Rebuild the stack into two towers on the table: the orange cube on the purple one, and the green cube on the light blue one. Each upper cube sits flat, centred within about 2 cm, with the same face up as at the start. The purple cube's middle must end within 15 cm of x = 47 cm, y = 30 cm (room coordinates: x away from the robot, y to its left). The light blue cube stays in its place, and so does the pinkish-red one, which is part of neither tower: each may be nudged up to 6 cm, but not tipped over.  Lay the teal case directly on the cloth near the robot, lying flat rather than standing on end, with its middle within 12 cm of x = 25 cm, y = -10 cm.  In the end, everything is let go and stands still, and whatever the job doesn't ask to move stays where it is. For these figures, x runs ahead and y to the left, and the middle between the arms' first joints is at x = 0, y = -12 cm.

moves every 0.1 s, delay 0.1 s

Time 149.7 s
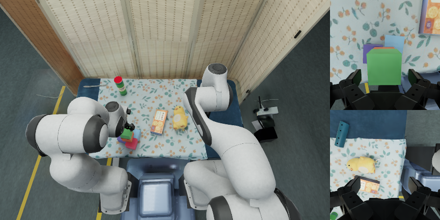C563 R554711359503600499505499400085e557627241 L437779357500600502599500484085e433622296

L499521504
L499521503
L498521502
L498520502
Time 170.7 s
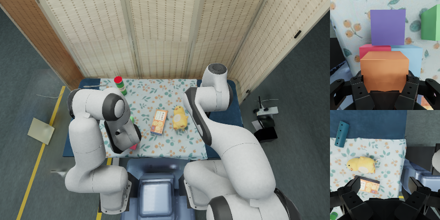C563 R554711359503600499505499400085e557627241 L445808351500600501525499597061e438646332

L501503499
L501502499
L501502499
hold
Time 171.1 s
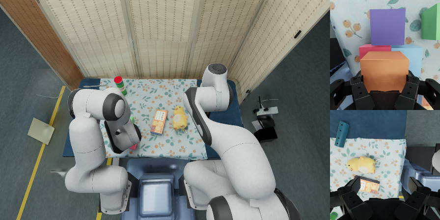C563 R554711359503600499505499400085e557627241 L445809351500600501526499596061e438646332

hold
hold
hold
hold
L500501499499499500524
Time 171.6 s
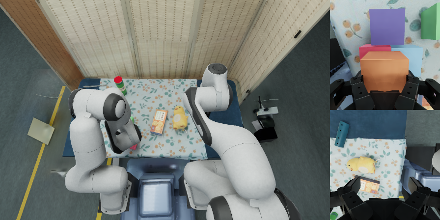C563 R554711359503600499505499400085e557627241 L445809351500600501527499596061e438646332

L500501499499499500524
L500501499499499500524
L500501500499499500518
L500498501
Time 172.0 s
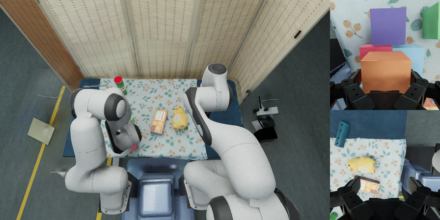C563 R554711359503600499505499400085e557627241 L445810351499600500527500596083e439646332

L501496502
L501483500
L500470497499499500500
L496455494498499500500
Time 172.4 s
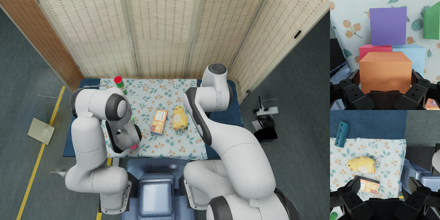C563 R554711359503600499505499400085e557627241 L445810351500600499527501596085e441646331

L494442492497498500500
L488443499501498500500
L484449504504498498500
L475471508505498498500
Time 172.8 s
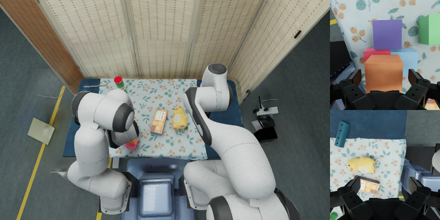C563 R554711359503600499505499400085e557627241 L441799353498600497527503596085e448637320

L464492511505498498500
L466502509503500499500
L468514508e473513526
L473522509
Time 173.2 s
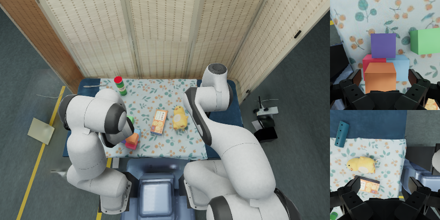C563 R554711359503600499505499400085e557627241 L435794357500600501525499597085e443632315

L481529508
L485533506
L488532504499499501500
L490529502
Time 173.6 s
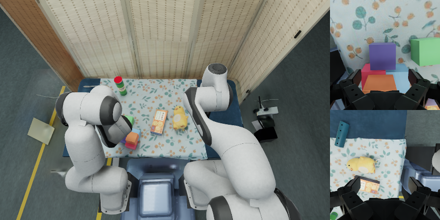C563 R554711359503600499505499400085e557627241 L427801359500600502526498597085e435638324

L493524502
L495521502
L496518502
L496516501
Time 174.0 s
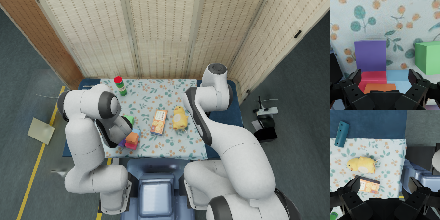C563 R554711359503600499505499400085e557627241 L426808359500600500525500597085e431645331

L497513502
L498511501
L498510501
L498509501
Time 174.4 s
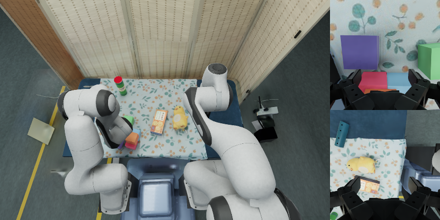C563 R554711359503600499505499400085e557627241 L425812359500600500524500597085e427649335

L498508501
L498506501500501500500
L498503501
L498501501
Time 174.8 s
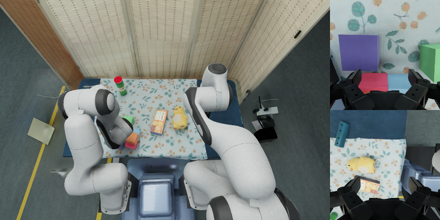C563 R554711359503600499505499400085e557627241 L425815359500600500524500597085e426652337

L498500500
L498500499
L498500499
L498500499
